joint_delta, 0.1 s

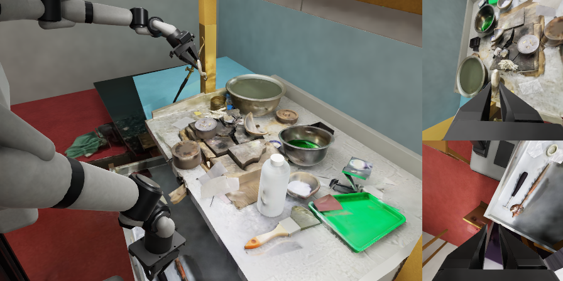R joints -69 81 -100 -110 -13 1 -54, 231 -333 215, -20 -1 -98, 92 34 -19, 22. L joints -68 44 -61 -59 23 -17 -51, 614 212 427, 42 -58 -70, -88 -5 -48, 15. Camera 149 -741 839, 39 72 -57, 88 -48 0

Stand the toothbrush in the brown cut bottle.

R500500500500500500500501 L508489508489564568535485
